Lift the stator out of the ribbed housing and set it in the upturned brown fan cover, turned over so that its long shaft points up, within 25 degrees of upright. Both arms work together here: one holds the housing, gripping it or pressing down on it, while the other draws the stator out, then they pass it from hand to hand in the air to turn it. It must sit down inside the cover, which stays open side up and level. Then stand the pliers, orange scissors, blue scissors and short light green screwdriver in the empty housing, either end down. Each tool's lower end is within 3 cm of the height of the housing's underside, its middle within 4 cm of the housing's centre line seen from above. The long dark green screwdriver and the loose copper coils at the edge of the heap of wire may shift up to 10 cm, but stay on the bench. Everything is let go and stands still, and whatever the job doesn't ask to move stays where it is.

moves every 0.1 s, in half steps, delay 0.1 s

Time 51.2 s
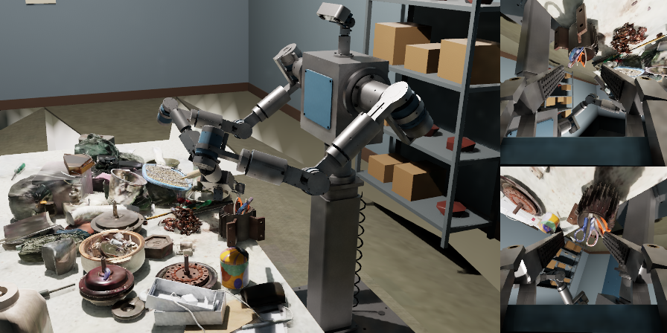C520 R474681706553564444546534582064e492655782 L485673663513557581402496518064e547639601

R455500545505462555488
R455502547507456556481
R454502549509452555488
R455504547512454547480
R455506545514456544488
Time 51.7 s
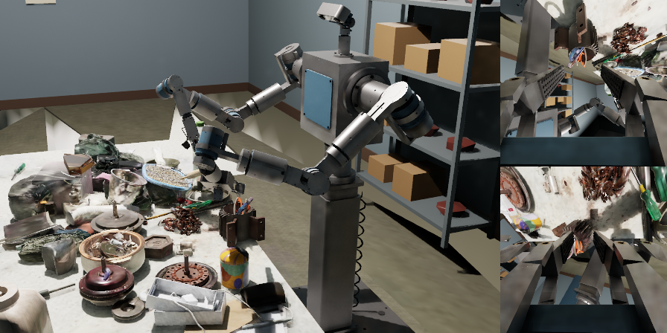C520 R463682718533588466491539591033e484648785 L485673663513557581402496518064e547639601

R448516553517444545490
R440524563525434548500
R444536558525442541500
R451544550524452533500
R470558534516470519500
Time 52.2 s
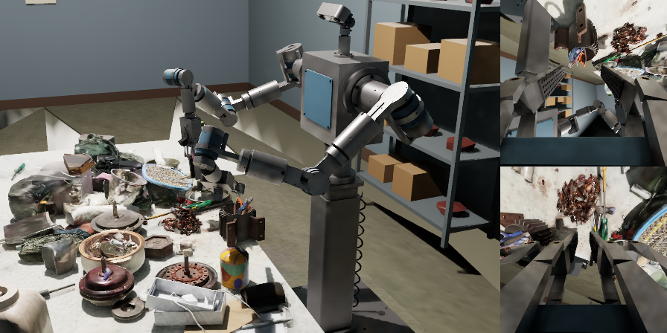C520 R451687732508599492438511578021e478644789 L485673663513557581402496518064e547639601

R485566516508486507500e523536507
R497558507e528536500
R502544501
R502524501
R502508501
